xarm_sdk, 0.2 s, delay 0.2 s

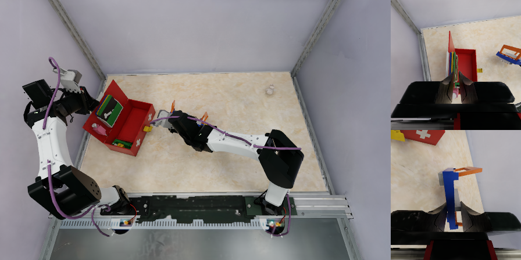R 341 44 146, 79 33 -51, 61 -41 68, 32. L 362 402 256, 84 -26 -48, -24 -97 10, 11. Camera -107 -19 862, 48 3 -88, 0 -100 -3
right.set_servo_cartesian([341.1, 43.8, 146.5, 127.2, -31.9, 91.0])
right.set_gripper_position(308)
left.set_servo_cartesian([362.4, 402.1, 255.8, 168.8, -60.6, -4.3])
left.set_gripper_position(106)

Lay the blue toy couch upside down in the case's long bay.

right.set_servo_cartesian([315.4, 74.9, 169.1, 113.0, -7.1, 101.0])
right.set_gripper_position(0)
left.set_servo_cartesian([342.1, 301.1, 273.2, 150.7, -41.0, 2.9])
left.set_gripper_position(101)
